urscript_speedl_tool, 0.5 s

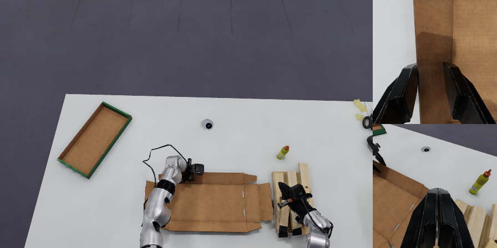R 302 944 240, -38 44 81, 91 0 42, 0. L 7 1109 320, 36 93 1, -2 2 -100, 27. Camera 1137, -2 89 45, 100 2 0

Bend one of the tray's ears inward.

speedl(in_tool([0.000, 0.000, 0.000, 0.00, 0.00, 0.00]), a=5) # right
rq_move(255) # right
speedl(in_tool([0.002, 0.014, -0.004, 0.00, 0.00, 0.00]), a=5) # left
rq_move(255) # left
